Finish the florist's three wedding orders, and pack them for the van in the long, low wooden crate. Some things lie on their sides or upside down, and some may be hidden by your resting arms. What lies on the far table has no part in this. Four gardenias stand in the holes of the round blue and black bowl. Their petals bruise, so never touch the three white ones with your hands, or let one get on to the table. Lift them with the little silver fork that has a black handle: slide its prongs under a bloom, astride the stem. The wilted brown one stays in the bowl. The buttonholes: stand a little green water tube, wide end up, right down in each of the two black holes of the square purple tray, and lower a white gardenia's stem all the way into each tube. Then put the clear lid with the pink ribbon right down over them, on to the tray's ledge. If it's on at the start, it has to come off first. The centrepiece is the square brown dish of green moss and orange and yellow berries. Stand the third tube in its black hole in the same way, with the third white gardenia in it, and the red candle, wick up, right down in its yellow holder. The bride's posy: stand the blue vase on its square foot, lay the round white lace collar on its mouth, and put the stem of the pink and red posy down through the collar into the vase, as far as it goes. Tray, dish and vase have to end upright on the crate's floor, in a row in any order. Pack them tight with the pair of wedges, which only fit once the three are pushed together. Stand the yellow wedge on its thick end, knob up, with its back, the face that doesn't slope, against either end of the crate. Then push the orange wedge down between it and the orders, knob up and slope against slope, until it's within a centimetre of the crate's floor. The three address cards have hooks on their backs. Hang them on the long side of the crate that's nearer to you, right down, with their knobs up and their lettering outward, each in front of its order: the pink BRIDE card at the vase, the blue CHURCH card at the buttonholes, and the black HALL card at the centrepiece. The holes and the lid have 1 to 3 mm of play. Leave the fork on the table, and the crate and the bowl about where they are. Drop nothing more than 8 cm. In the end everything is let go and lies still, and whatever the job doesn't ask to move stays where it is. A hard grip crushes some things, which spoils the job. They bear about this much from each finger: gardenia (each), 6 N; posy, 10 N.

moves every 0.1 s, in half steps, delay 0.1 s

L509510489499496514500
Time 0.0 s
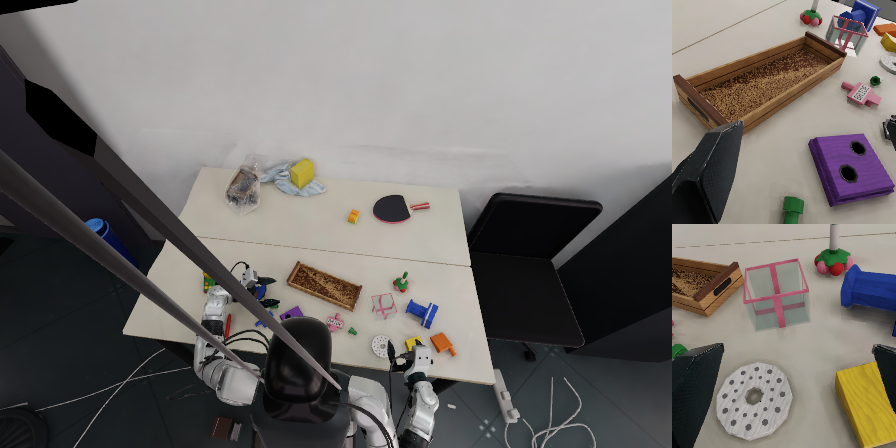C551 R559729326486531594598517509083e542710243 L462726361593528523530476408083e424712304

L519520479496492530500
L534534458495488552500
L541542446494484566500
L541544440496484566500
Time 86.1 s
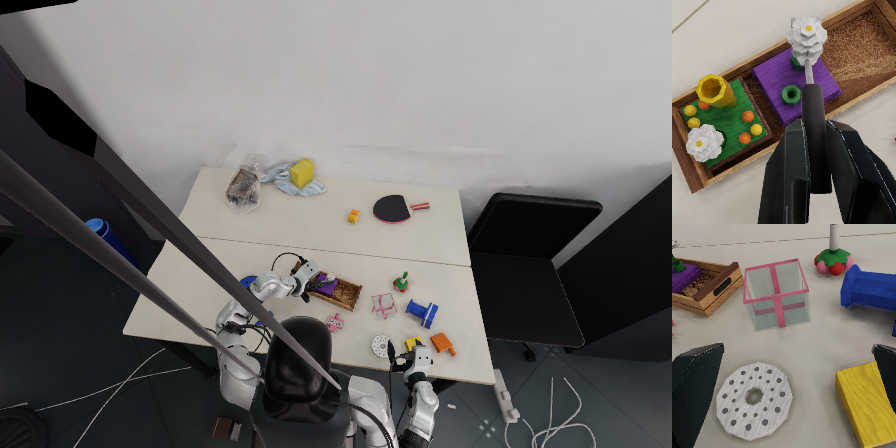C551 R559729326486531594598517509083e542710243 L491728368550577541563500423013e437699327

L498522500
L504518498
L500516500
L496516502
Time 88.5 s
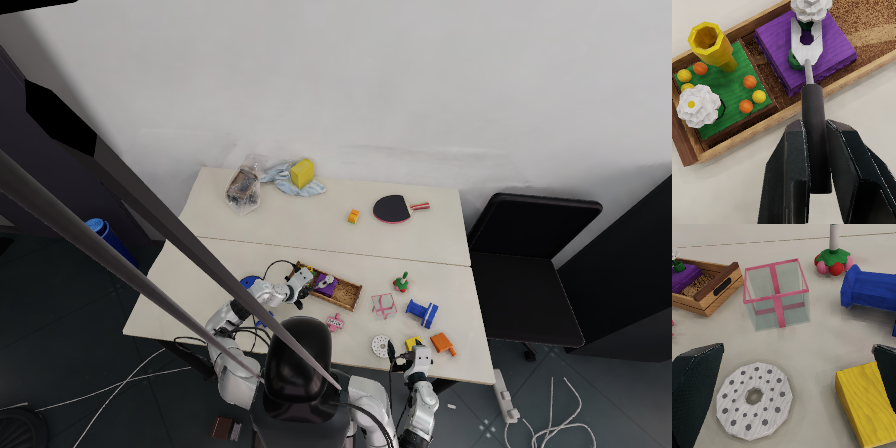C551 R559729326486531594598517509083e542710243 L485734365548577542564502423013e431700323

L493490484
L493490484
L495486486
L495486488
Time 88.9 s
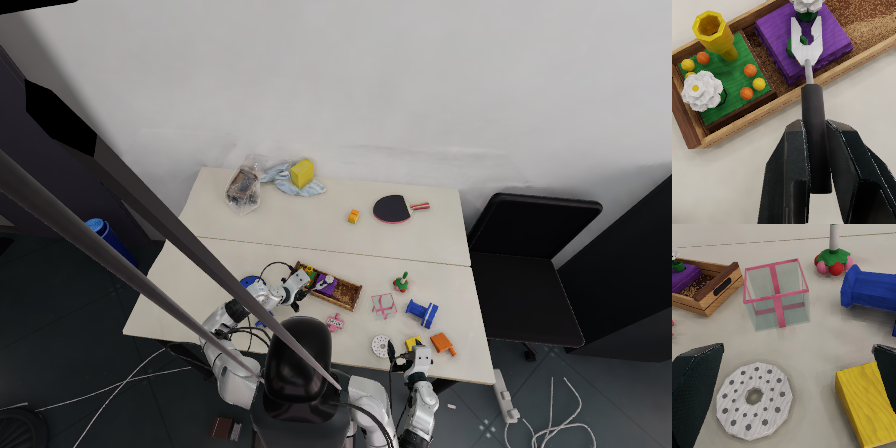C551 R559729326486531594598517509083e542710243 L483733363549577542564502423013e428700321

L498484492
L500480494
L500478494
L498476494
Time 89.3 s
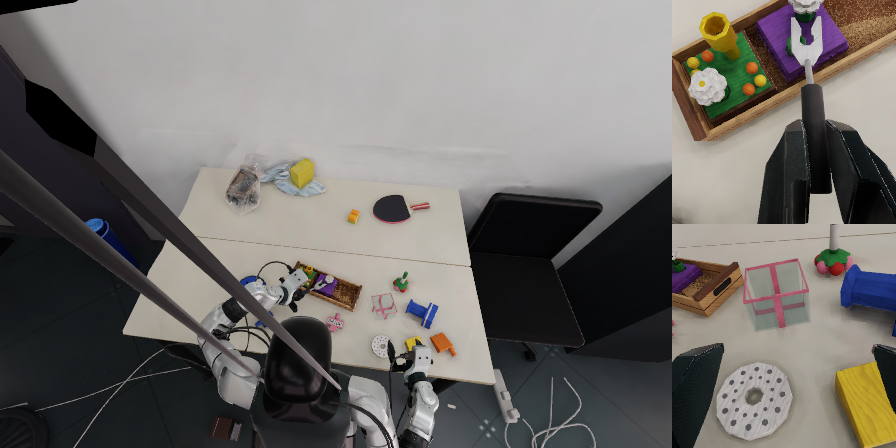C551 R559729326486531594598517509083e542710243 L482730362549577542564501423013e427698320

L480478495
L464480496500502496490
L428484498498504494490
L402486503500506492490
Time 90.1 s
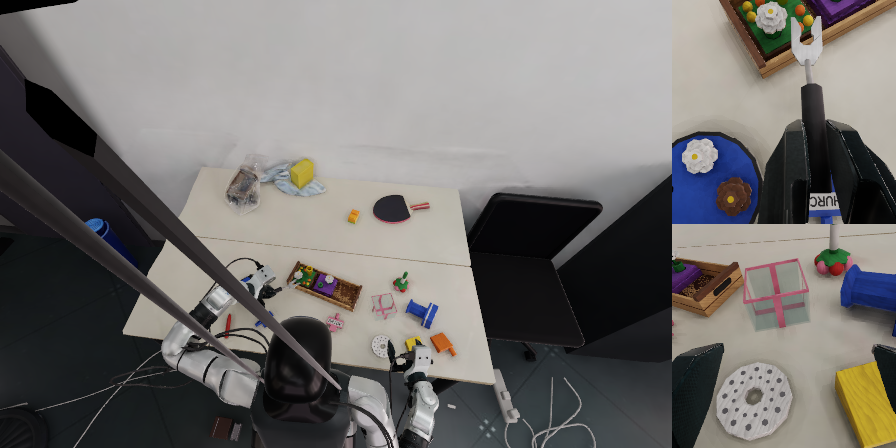C551 R559729326486531594598517509083e542710243 L455726361553576537561496421013e413687306

L382490511504506498490
L366490507506506502490
L360496498504504504490
L359498492504504508490
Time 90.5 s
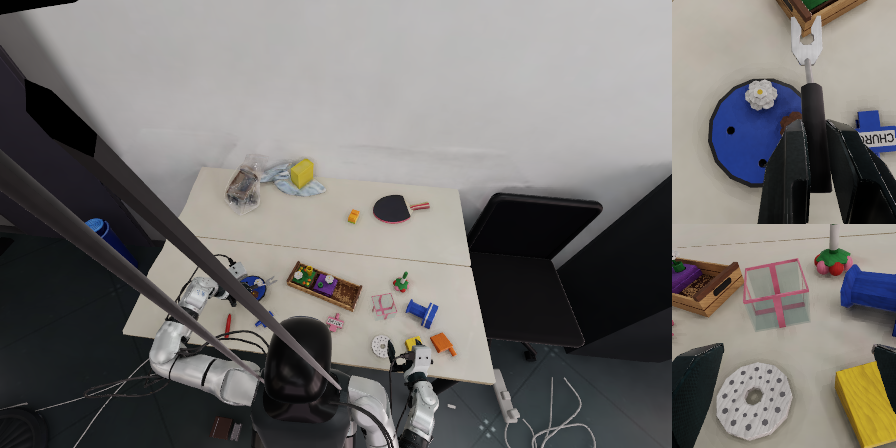C551 R559729326486531594598517509083e542710243 L437725363556575536558496418013e411683301

L381504485503502510490
L405506483503500510490
L447504489
L472502494
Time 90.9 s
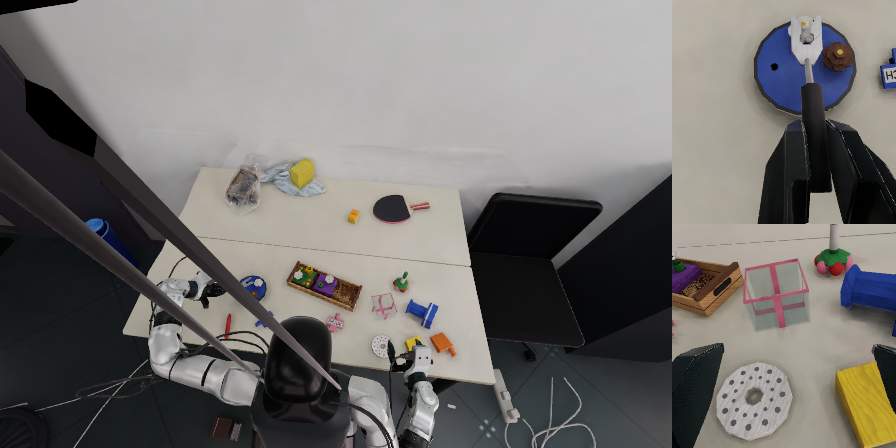C551 R559729326486531594598517509083e542710243 L418725361554576537556501417012e411684301

L490500497
L494500498
L494500498
L494500498
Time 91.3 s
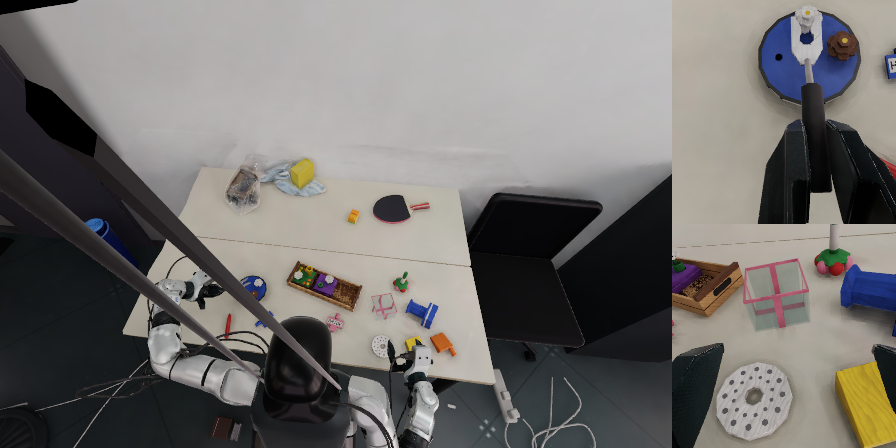C551 R559729326486531594598517509083e542710243 L417725361553576537556501417012e411684301

L494500498
L496500498
hold
hold
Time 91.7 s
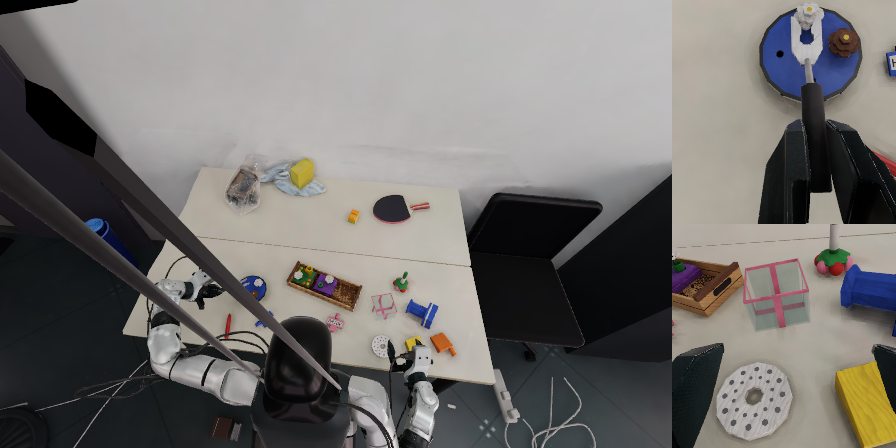C551 R559729326486531594598517509083e542710243 L416725360552577537556502417012e411684301

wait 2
L500518502
L500538502
L498550502
L496554500
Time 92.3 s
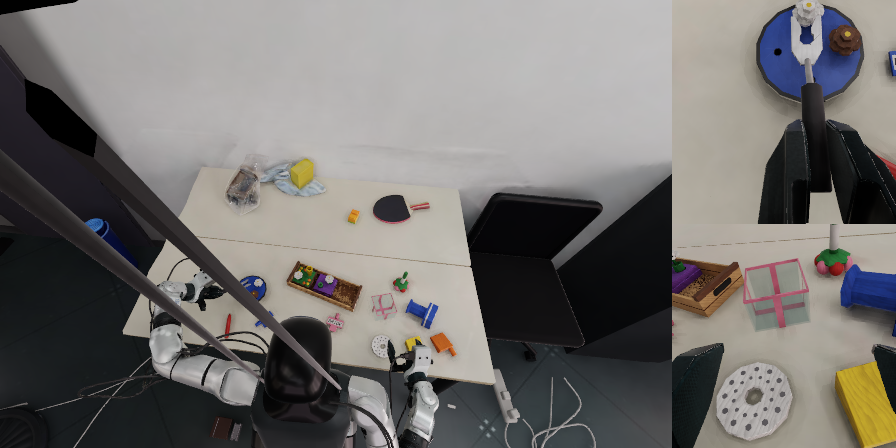C551 R559729326486531594598517509083e542710243 L417729361554576537556500417012e412686302

L498542500
L500530502498498504490
L504516502
L510512503
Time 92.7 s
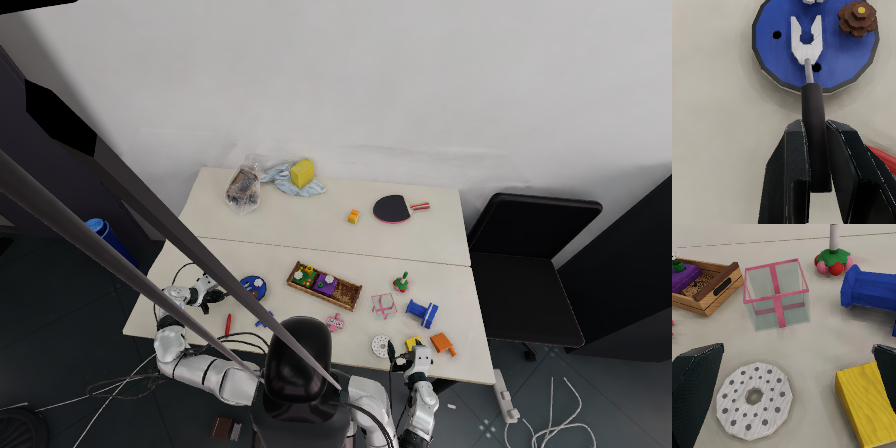C551 R559729326486531594598517509083e542710243 L417735361553576538557501418012e412689303

L516506503
L516504503
L520504503
L520502505
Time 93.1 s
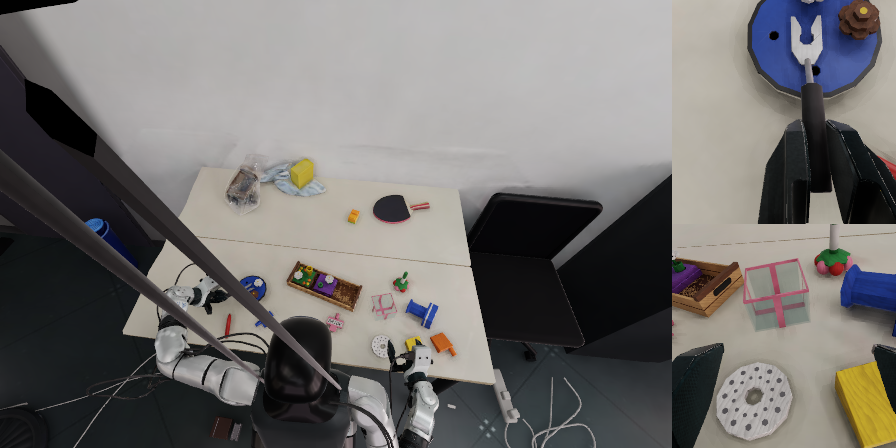C551 R559729326486531594598517509083e542710243 L419736361552577537557501418012e412689302

L523500509
L523500513
L523500515
L521500513
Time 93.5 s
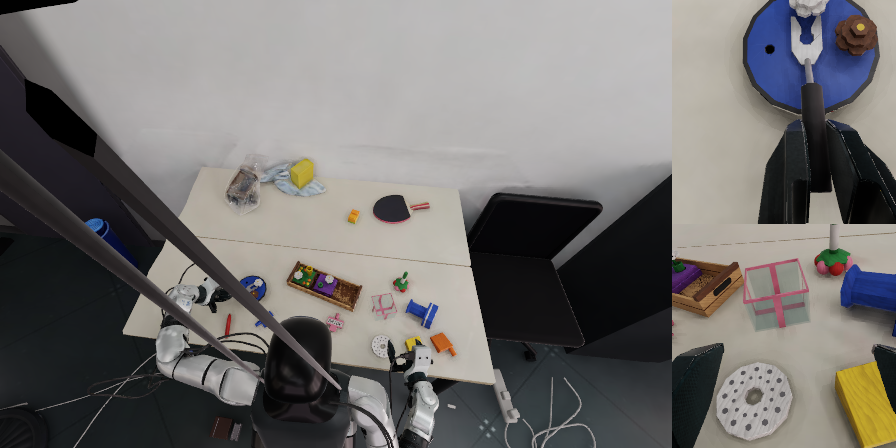C551 R559729326486531594598517509083e542710243 L422736363552577537558501418012e412689303

L517502511
L517502511
L517502511
L517502511
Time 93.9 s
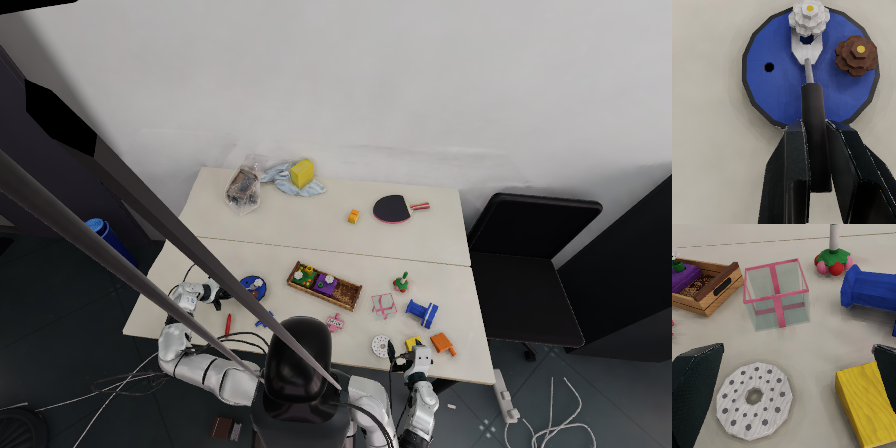C551 R559729326486531594598517509083e542710243 L425736364552577537558500419012e413690304

L513500509
L508500506
L504500504
L504500504
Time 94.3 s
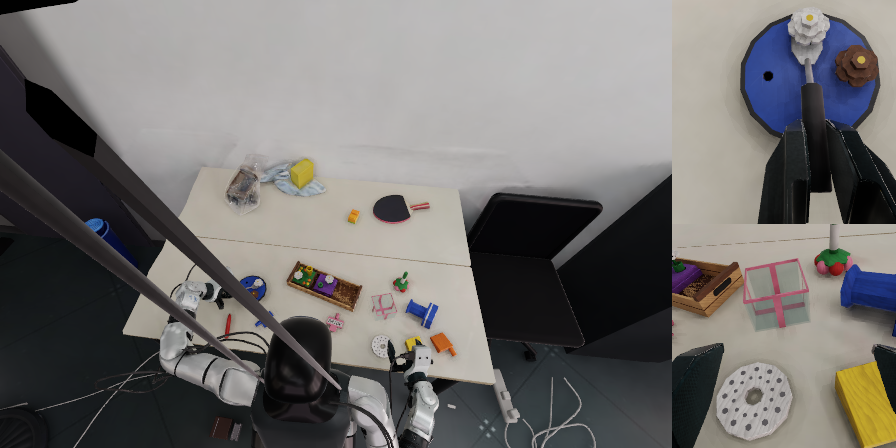C551 R559729326486531594598517509083e542710243 L426736365552577537558500419012e413690305

L504500504
L504500504
hold
hold
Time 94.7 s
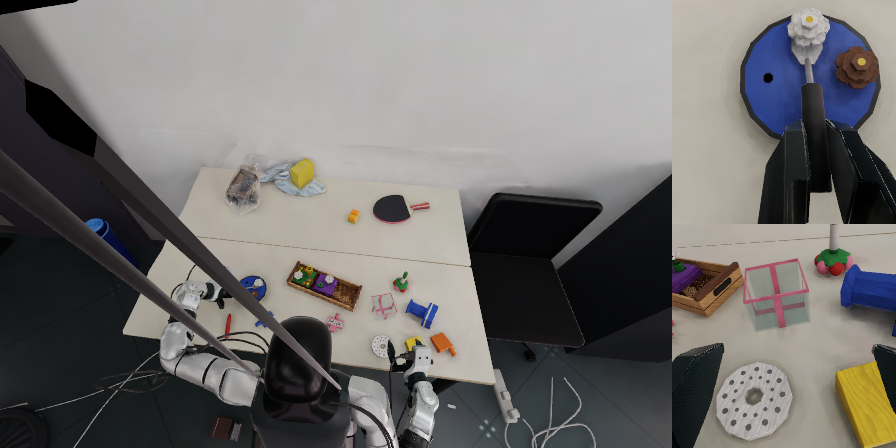C551 R559729326486531594598517509083e542710243 L426736365552577537558500418012e413690305

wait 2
L500494500
L500486500
L500480500
L500474500
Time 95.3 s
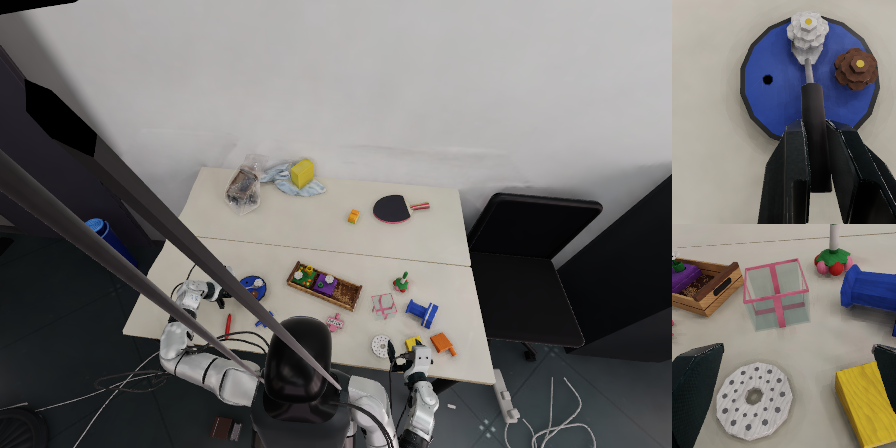C551 R559729326486531594598517509083e542710243 L427736366551578537557501418013e413689305

L502470500
L502466502
L502462502
L502460500
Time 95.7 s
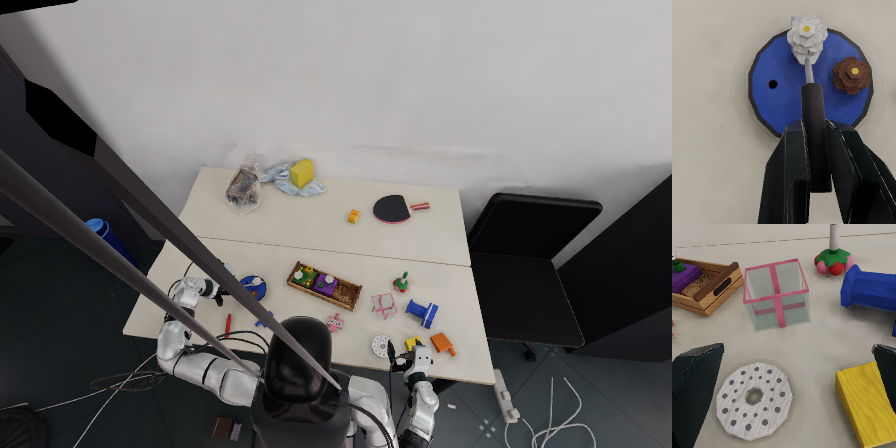C551 R559729326486531594598517509083e542710243 L426731366550578537557502418013e413687304

L518460501500504496490
L534462504500508496490
L564474506500514496490
L584488505498518498490
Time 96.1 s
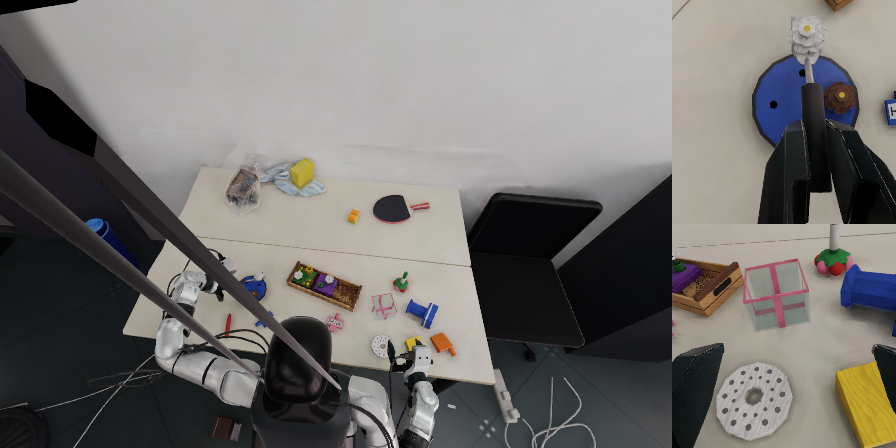C551 R559729326486531594598517509083e542710243 L430724367553577536555502416013e413685305

L598496503498520500490
L598496501498518502490
L598498497498516502490
L598498497498516502490
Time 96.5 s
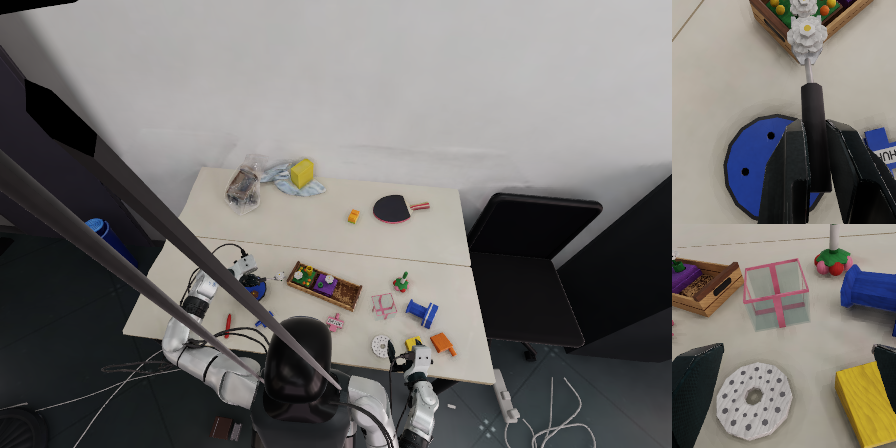C551 R559729326486531594598517509083e542710243 L448722368558576529544501410013e415686310

L598502501498512502490
L597502507498510502490
L593504509498508504490
L591506511500506504490
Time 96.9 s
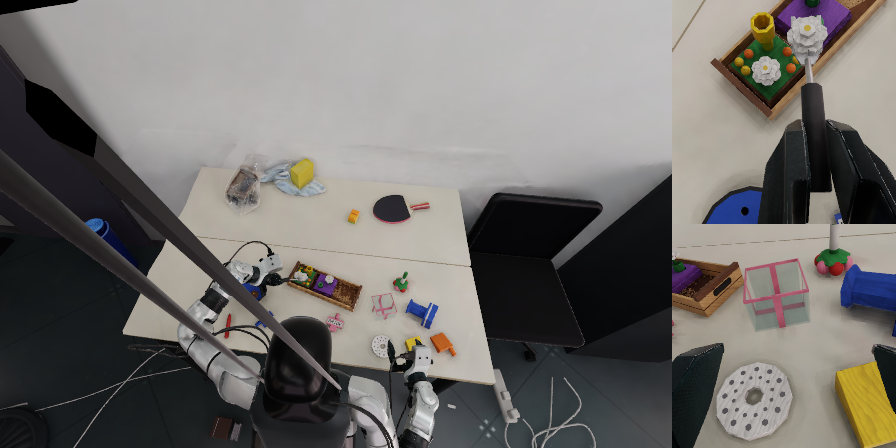C551 R559729326486531594598517509083e542710243 L467721368560576523536500407013e421688318

L565514508e542522534
L542520508
L517512509
L504502508
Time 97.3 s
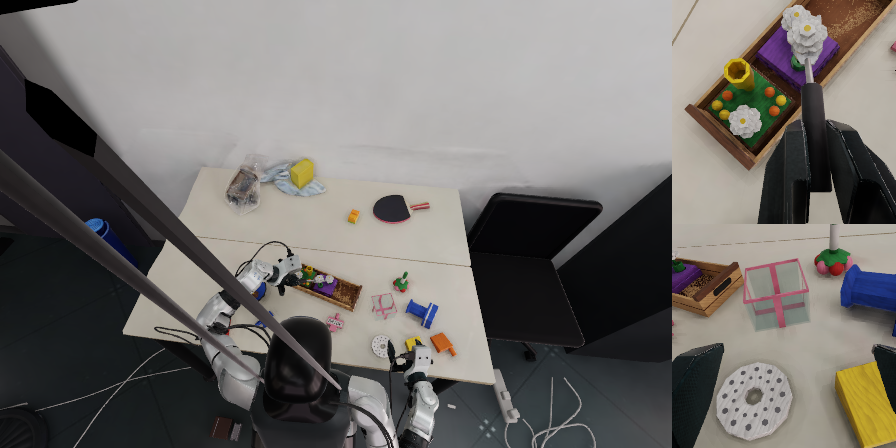C551 R559729326486531594598517509083e542710243 L479724369560577521533500406013e428692324

L498498504
hold
hold
L502496502
hold
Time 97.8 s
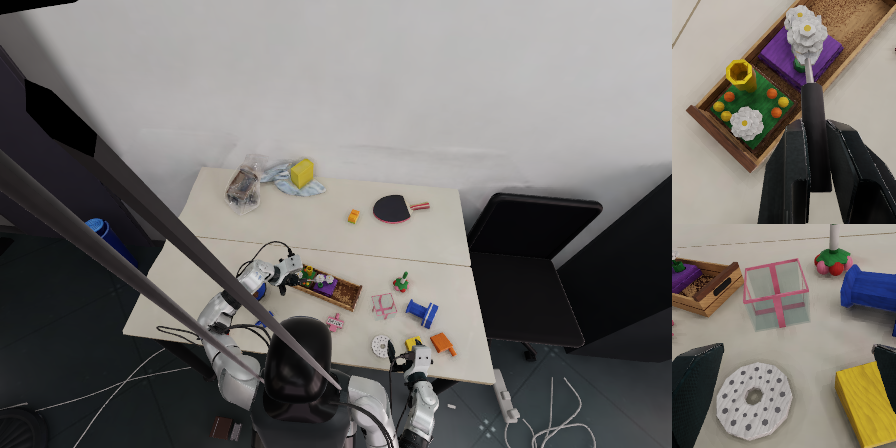C551 R559729326486531594598517509083e542710243 L479724370559577522534501406013e428692324

hold
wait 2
L500504500
L500506500
L500510500
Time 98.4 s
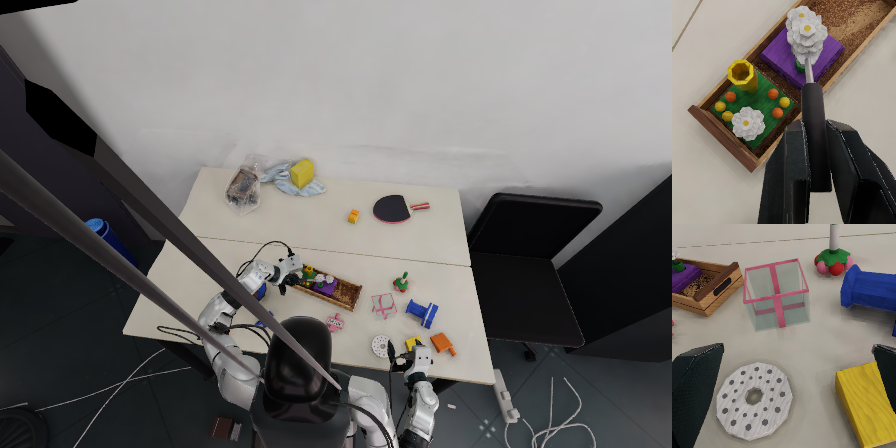C551 R559729326486531594598517509083e542710243 L479724370559577522534501406013e429692324

L500510502
L500512500
L498512500
L498512500
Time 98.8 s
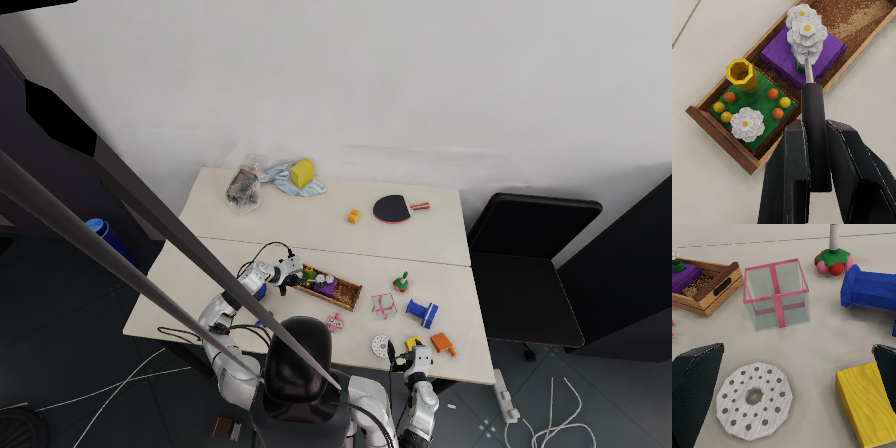C551 R559729326486531594598517509083e542710243 L479726370560577523534501406013e429693324

L500512500
L500514500
L500514500
L500518500
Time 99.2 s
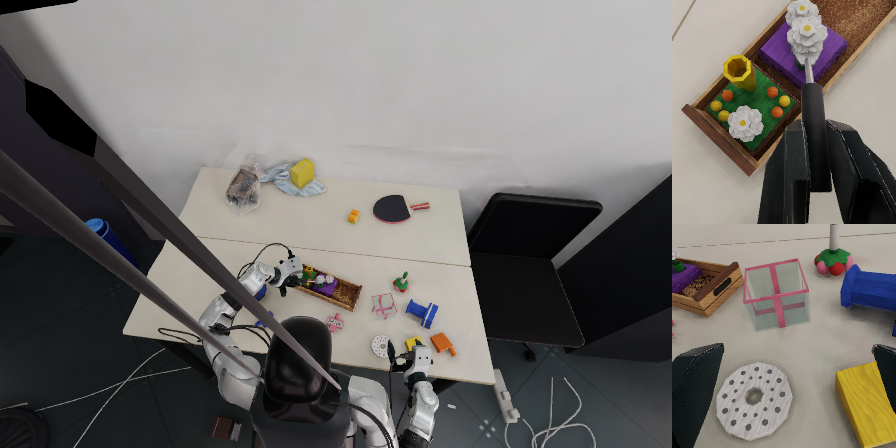C551 R559729326486531594598517509083e542710243 L479727370560577523534501406013e429694324

L500522498
L498524498
L500520500
L500518500
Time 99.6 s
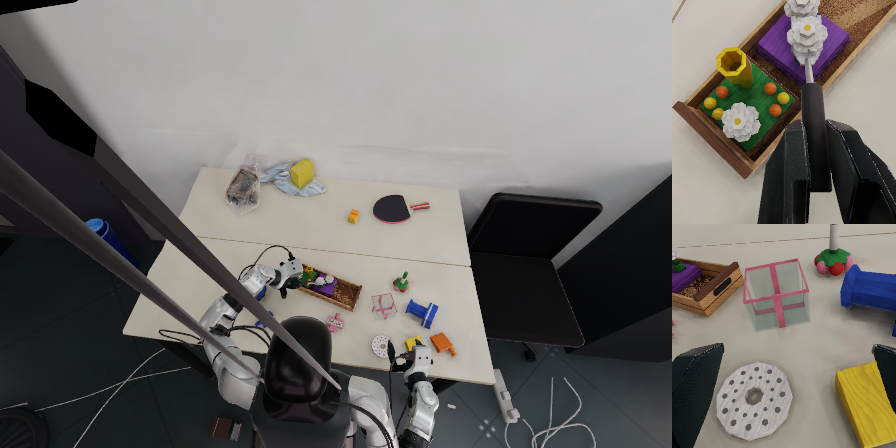C551 R559729326486531594598517509083e542710243 L479730370560577523534501406013e429696323

L500518498
L498520498
L500518500
L500512500
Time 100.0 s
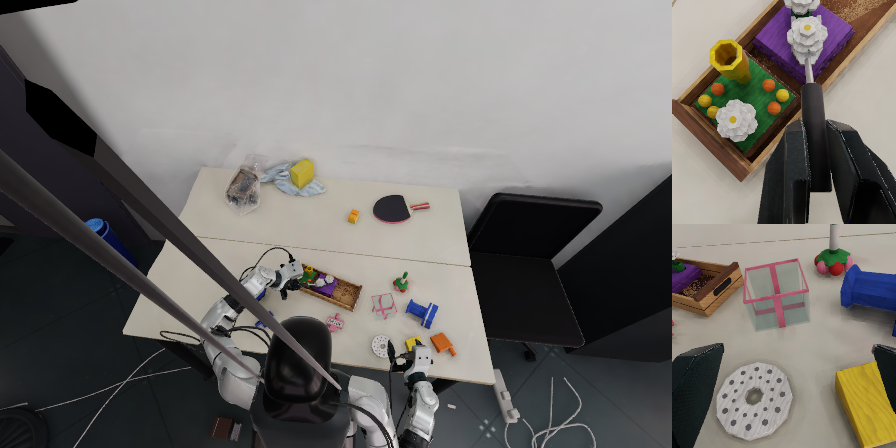C551 R559729326486531594598517509083e542710243 L479733370560577523534501406013e429697323

L500506498
L498504498
L498504498
L498506498
L498504498
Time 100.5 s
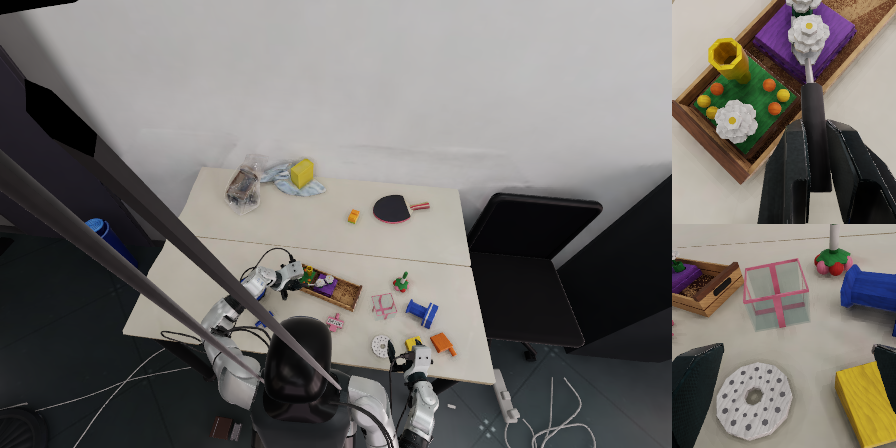C551 R559729326486531594598517509083e542710243 L479734370560577523534501406013e429697323

hold
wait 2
L494500496
L486500495
L483500491
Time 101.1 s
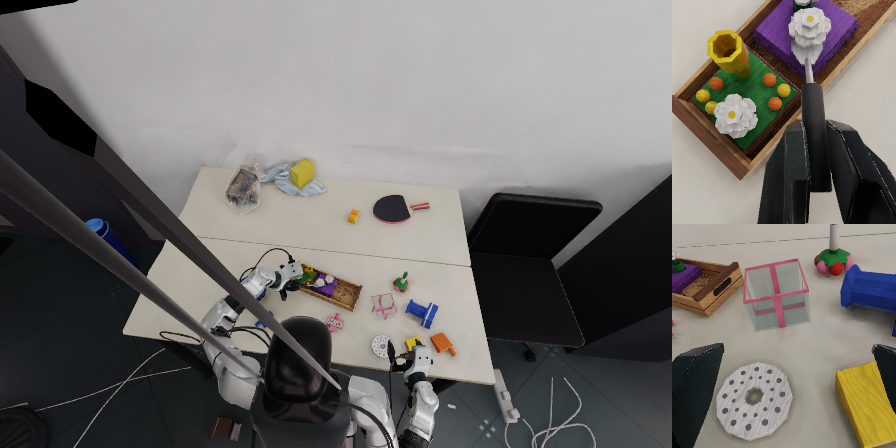C551 R559729326486531594598517509083e542710243 L478734370559577523534502406013e428697322

L483498491
L479498489
L475498487
L479496487
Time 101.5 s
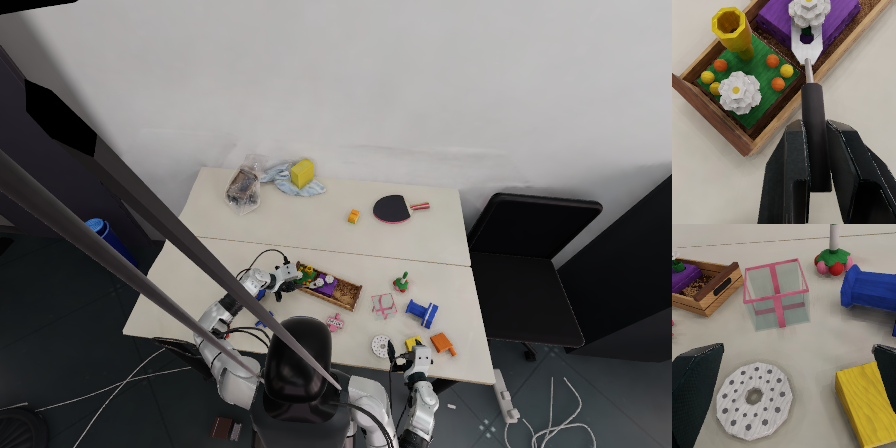C551 R559729326486531594598517509083e542710243 L474734369558578524534503406013e426697320

L483496489
L489490491
L492484492
L496480494
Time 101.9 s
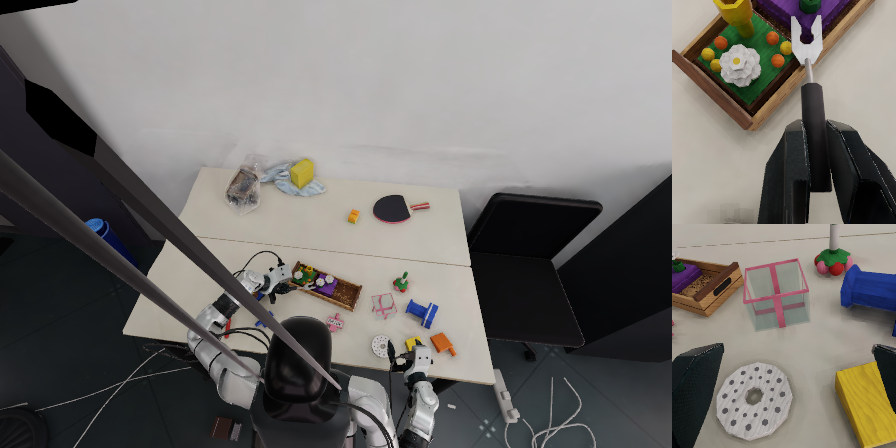C551 R559729326486531594598517509083e542710243 L469734367558578523535502406013e423696318

L500480494
L500478496
L500474496
L500470498
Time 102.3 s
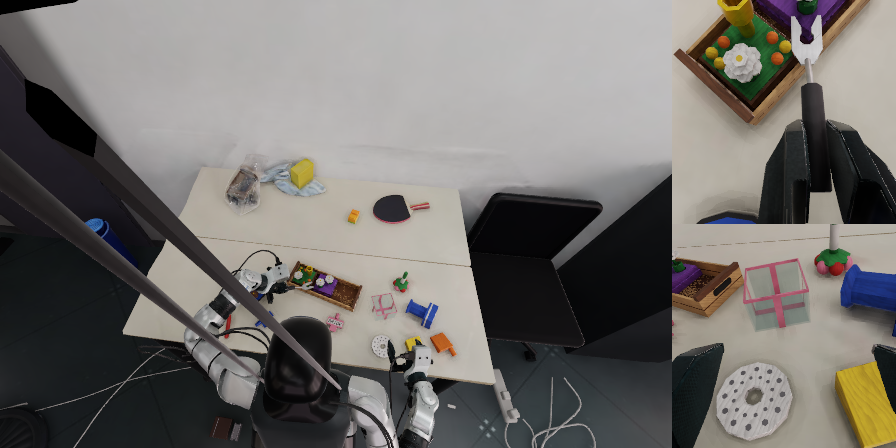C551 R559729326486531594598517509083e542710243 L468732367558578523534502406013e422694317

L500468498
L498464502504490492490
L494464504509482487490
L487458515519462479490
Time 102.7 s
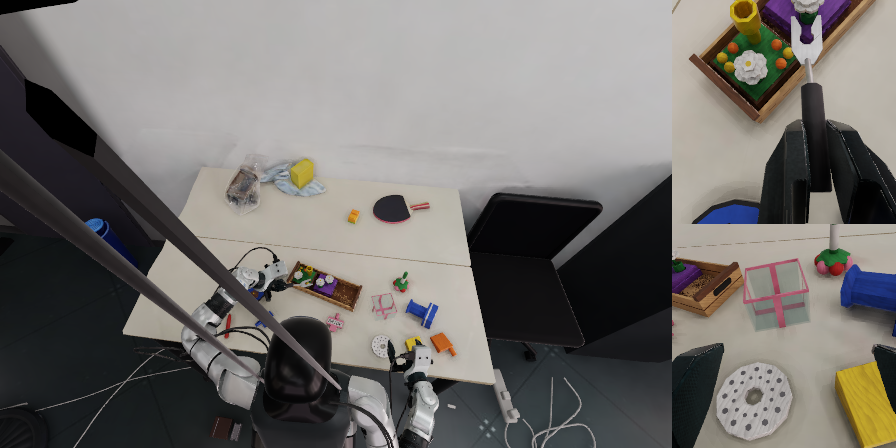C551 R559729326486531594598517509083e542710243 L467727367559577526537503407013e420693316

L481452525527446474490
L476466533530428472490
L472480540535416474490
L470506536531408476490
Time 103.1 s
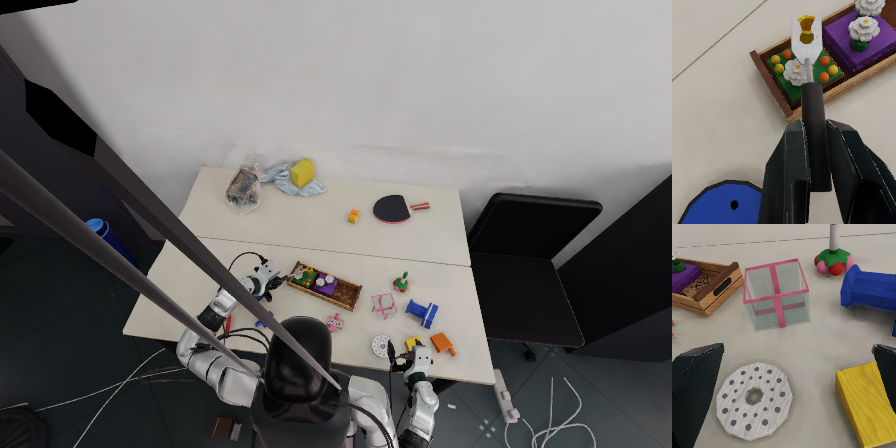C551 R559729326486531594598517509083e542710243 L463724371553564556568507427013e419700309

L464518532527404482490
L467536518517402487490
L470550506510402491490
L476556497504410496490
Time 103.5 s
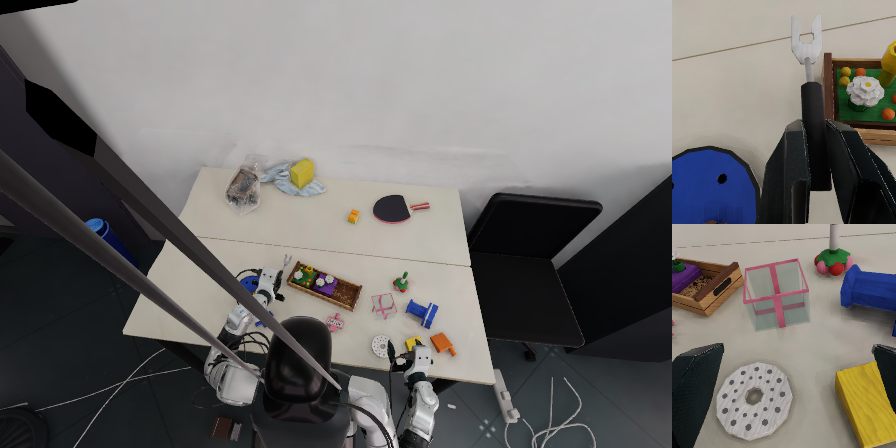C551 R559729326486531594598517509083e542710243 L460730376518550585598502478013e432719303

L484558493500420498490
L492560492498446502490
L498560492498470502490
L502548494500490504490
